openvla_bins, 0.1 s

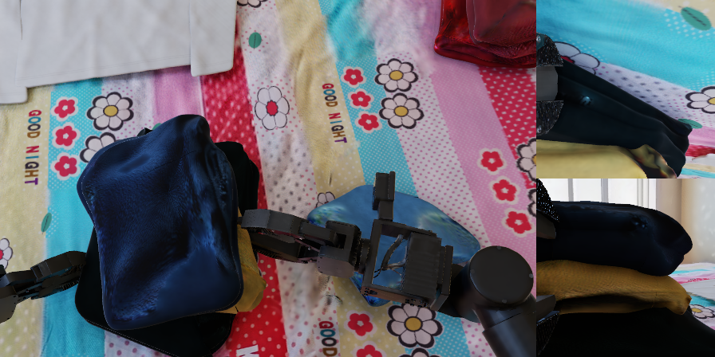R -33 74 711, -96 -20 21, 10 46 88, 53. L -303 144 794, 67 -19 71, 46 -65 -61, 0. Camera 819, 0 -44 -90

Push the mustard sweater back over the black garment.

128 128 128 128 128 128 162 128 128 128 128 128 128 0
